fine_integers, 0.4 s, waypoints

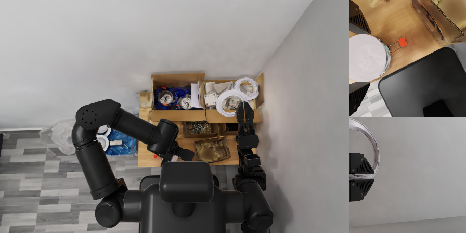R 367 -251 365, 87 13 47, 9 -99 10, 9. L 213 53 55, -1 0 -100, -89 45 1, 85. Camera 59 19 1176, 31 1 -95, -1 -100 -1
36682,-25085,36529,-15901,-2050,-26675,891,21300,5339,5538,16403,-26754,-67,8482

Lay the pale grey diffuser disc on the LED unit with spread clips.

36683,-25079,36522,-15911,-2044,-26680,0,21380,5287,4618,16470,-26710,-70,7830
